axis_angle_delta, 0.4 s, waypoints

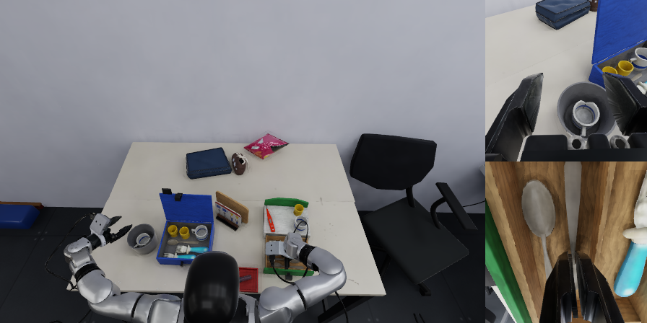R 223 -239 29, 1 -1 -100, 100 -7 1, 5. L 305 373 181, 78 -50 -37, -54 -84 0, 57. Camera -116 -47 1008, 66 -2 -75, -1 -100 1

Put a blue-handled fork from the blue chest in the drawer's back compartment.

right position: -0.3 -0.1 -0.2; rotation: 0.04 1.00 0.06 0.5; gripper: 1.6
left rotation: -0.56 -0.52 -0.64 0.2; gripper: 5.6
